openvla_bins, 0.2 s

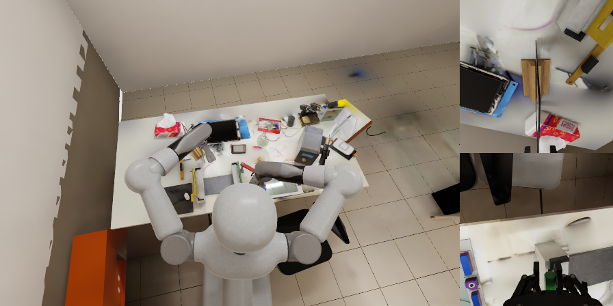R 96 224 1259, -26 54 80, -96 -2 -30, 21. L -206 -85 1294, -27 4 96, -82 51 -26, 27. Camera 1331, -1 -46 -89

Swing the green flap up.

128 129 128 128 128 128 77 128 128 128 128 128 128 103
